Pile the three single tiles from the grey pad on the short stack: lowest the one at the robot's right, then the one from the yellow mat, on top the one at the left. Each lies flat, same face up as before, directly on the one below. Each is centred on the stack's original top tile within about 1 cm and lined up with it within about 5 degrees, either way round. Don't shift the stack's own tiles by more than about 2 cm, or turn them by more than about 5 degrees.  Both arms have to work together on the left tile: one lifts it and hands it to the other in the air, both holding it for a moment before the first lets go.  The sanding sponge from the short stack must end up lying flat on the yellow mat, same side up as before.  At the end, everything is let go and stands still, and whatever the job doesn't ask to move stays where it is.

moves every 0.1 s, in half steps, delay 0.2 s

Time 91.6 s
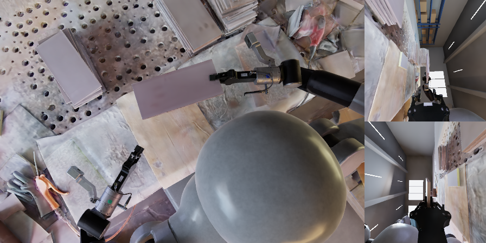C582 R523718318400500495500600499009e649686281 L468721262549500587500400500041e460685139

hold
R500504504503500499491e498504499
R497512517505508499491e498512496
R494518534507518500491e496522486
R494526547508526498491e493534480
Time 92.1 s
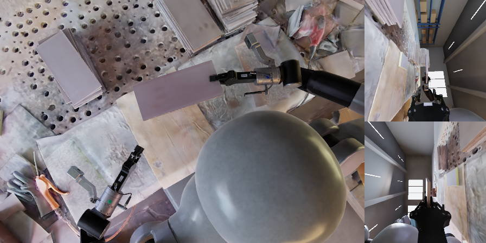C582 R523720318400501496501600501009e649686281 L468721262549500587500400500041e460685139

R492530558510532499491e489544475
R493532568510538499491e483552469
R494534575510544499491e477558468
R494532578509548501491e471562467
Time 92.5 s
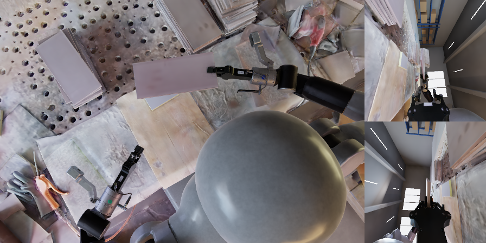C582 R522725329401503516504600507009e647693277 L468721262549500587500400500041e460685139

R498530575506550501491e463566465
R500526572504550500491e457566463
R502522564502550501491e450566466
R505514556500552504491e445564468
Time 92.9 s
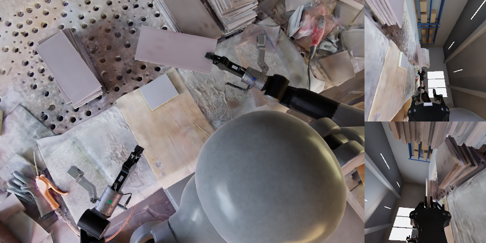C582 R522733345414502550509599511009e641705270 L468721262549500587500400500041e460685139

R505510547498550508491e438560471
R503506534495546509491e436556475
R502504524495542509491e437548477
R501500514495538509491e438542480
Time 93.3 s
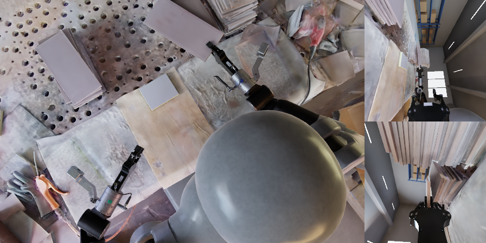C582 R524737357438501579510599507009e630718263 L468721262549500587500400500041e460685139

R499498509492534509491e440536484
R499494502492528509491e447528488
R497492498495522509491e457522491
R495494497496516507491e465516493
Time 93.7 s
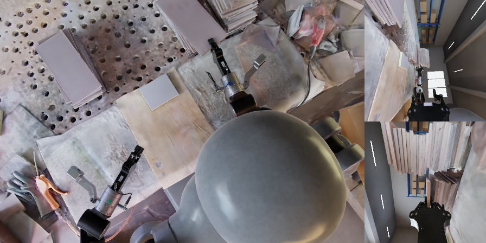C582 R526737360462503593506600499009e619725259 L468721262549500587500400500041e460685139

R495496497498510503491e479510497
R498496499e491504499
R497496501
hold
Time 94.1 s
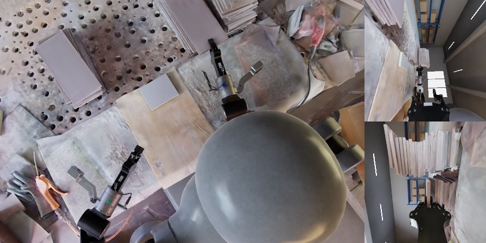C582 R526737359472504596502600496009e613728258 L468721262549500587500400500041e460685139

hold
hold
hold
hold
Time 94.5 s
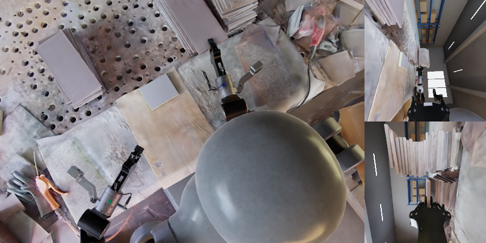C582 R526736359472504596502600496009e613728258 L468721262549500587500400500041e460685139

R498506499e498500499
R498518499e496502495
R496520500e494502494
R498512499e498502496
hold
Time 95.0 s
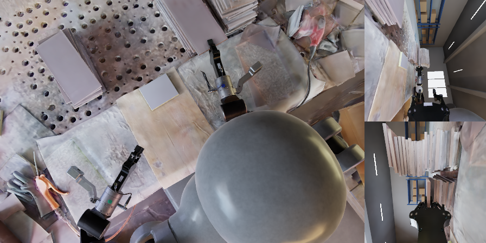C582 R525739359472504596502600497009e612729258 L468721262549500587500400500041e460685139

hold
hold
hold
R500500500500500500534
R500500500500500500534
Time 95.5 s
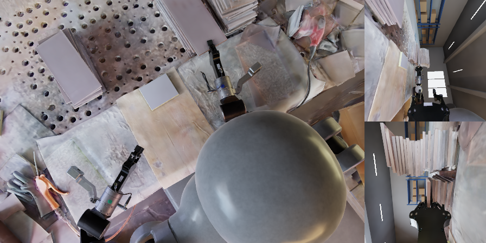C582 R525739359473504596502600497009e612729257 L468721262549500587500400500041e460685139

R500500500500500500527
R500500500500500500508
hold
hold
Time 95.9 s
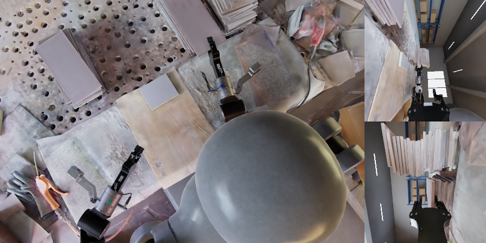C582 R525739359473503596502600497042e612729257 L468721262549500587500400500041e460685139

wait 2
R508502491
R514502480
R519504474
R519504474
R519504474
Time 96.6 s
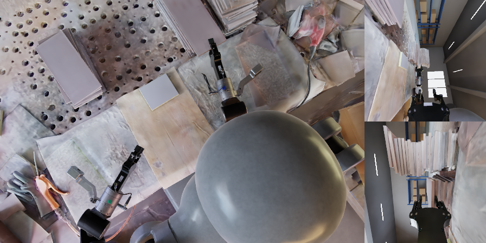C582 R527739357473503596501600497042e613728256 L468721262549500587500400500041e460685139

R519504474
R513504482
R508488491
R507470492
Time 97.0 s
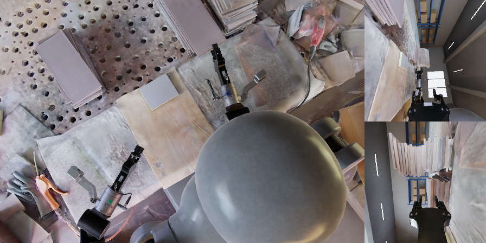C582 R530739352473503596501600497042e617726252 L468721262549500587500400500041e460685139

R497480505e497500494
R488496516e483508497
R488504525
R487500527
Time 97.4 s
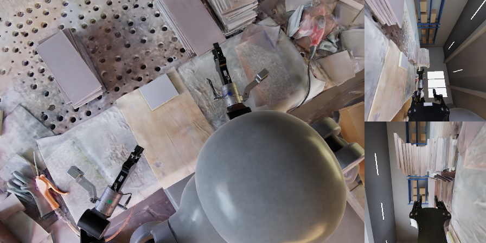C582 R530735352472503596502600497042e617726252 L468721262549500587500400500041e460685139

R487500527
R485500526
R485502526
R489502524
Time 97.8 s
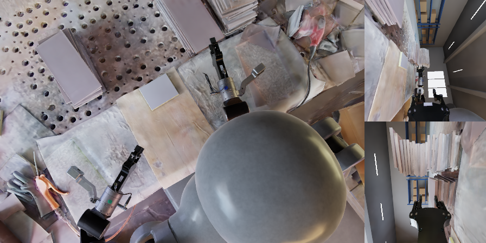C582 R527735357472503596502600497042e614728255 L468721262549500587500400500041e460685139

R495500513
R500502504
hold
hold
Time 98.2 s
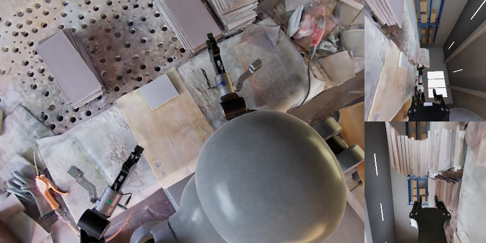C582 R525735361472503596502600497042e611729257 L468721262549500587500400500041e460685139

R509460484
R517416471
R529406450
R537420436
R523460456e530484464
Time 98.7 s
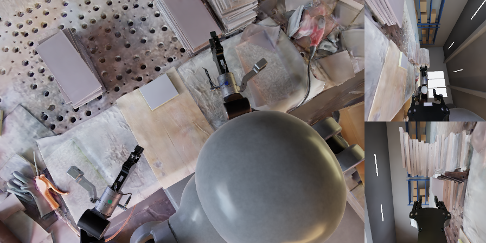C582 R528724357473503596502600497042e615727257 L468721262549500587500400500041e460685139

R506492485e506496473
R504506498
R503504499
hold
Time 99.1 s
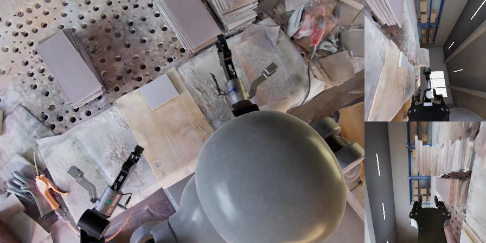C582 R531716350472503596502600497042e620725253 L468721262549500587500400500041e460685139

hold
hold
hold
hold
